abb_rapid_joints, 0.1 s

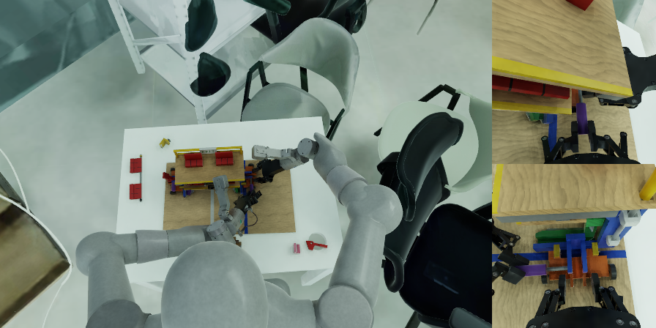R joints 74 27 -118 -44 62 -13 54, 513 -106 36, 1 69 -73, 100 -2 0, 33. L joints -52 19 103 -93 -109 -30 42, 437 -78 44, 70 -40 -59, 0 -83 56, 13. Camera 18 -35 1278, 40 -2 -92, -7 -100 -1
T_ROB_R: MoveAbsJ [73.6,26.6,-118.2,-43.6,61.9,-13.0,53.8], vmax, fine, tool0;
T_ROB_R: g_MoveTo 32.7;
T_ROB_L: MoveAbsJ [-51.7,19.3,102.9,-92.9,-109.5,-30.3,41.7], vmax, fine, tool0;
T_ROB_L: g_MoveTo 12.6;

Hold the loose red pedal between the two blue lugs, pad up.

T_ROB_R: MoveAbsJ [76.4,30.7,-118.5,-47.9,61.6,-12.4,54.7], vmax, fine, tool0;
T_ROB_R: g_MoveTo 36.8;
T_ROB_L: MoveAbsJ [-51.6,19.3,102.9,-93.0,-109.4,-30.4,41.9], vmax, fine, tool0;
T_ROB_L: g_MoveTo 0.0;
